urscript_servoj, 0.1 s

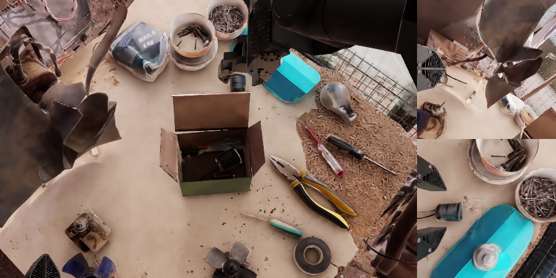R joints -105 -6 151 -60 173 26 -26, 584 -89 67, 21 9 -97, -18 -97 -13, 53. L joints 79 34 10 -147 -18 9 27, 259 298 167, 96 5 -26, -15 -71 -69, 0. Camera 168 54 831, 36 -6 -93, -16 -99 0
servoj([-1.8408, -0.1003, 2.6310, -1.0429, 3.0252, 0.4578, -0.4552]) # right
rq_move(129) # right
servoj([1.3725, 0.5922, 0.1781, -2.5715, -0.3172, 0.1656, 0.4734]) # left
rq_move(255) # left

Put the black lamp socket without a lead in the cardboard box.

servoj([-1.8334, -0.0957, 2.6302, -1.0332, 3.0259, 0.4604, -0.4540]) # right
rq_move(128) # right
